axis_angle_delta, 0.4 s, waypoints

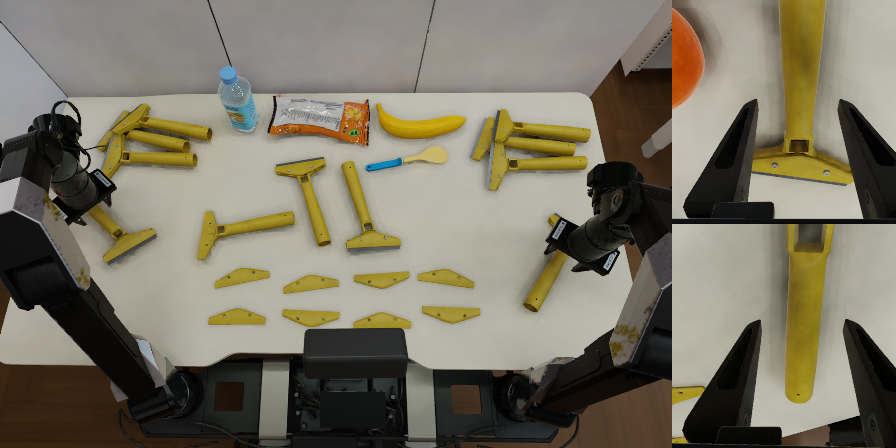R 240 -393 50, 1 0 -100, -58 -81 0, 52. L 334 492 52, 2 22 -98, 75 -65 -13, 53. Camera -3 2 857, 36 2 -93, 1 -100 -2

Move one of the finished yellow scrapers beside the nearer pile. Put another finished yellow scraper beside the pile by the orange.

right position: -0.2 -0.1 -3.2; rotation: 0.31 0.11 -0.94 0.9; gripper: 3.9
left position: -0.2 -0.2 -3.2; rotation: 0.09 1.00 0.03 0.4; gripper: 3.9
